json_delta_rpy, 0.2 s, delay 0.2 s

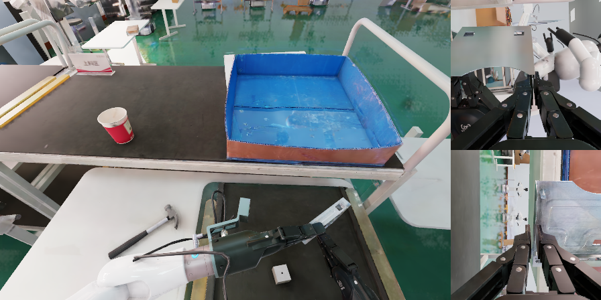R 445 -259 151, 96 28 5, -6 3 100, 7. L 412 -213 257, 22 -97 4, -6 3 100, 2. Camera 242 -20 696, 69 2 -72, -1 -100 -3

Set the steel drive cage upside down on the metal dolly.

{"right": {"position": {"x": 0.2, "y": -0.4, "z": -0.1}, "grip": 0.34}, "left": {"grip": 0.00}}
